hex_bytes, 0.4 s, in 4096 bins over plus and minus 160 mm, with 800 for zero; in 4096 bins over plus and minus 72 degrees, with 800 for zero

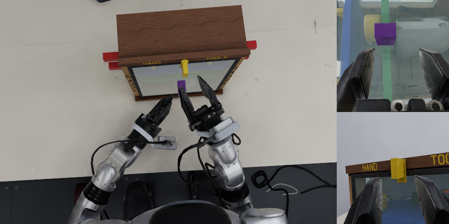R 46 562 149, -43 -52 74, 85 4 52, 38. L 0 708 146, 63 3 77, -2 100 -3, 49. Camera 831, 0 99 17, 100 0 0

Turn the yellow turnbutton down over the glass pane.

8018016FD8028048008BD8037F56C57FC801806662
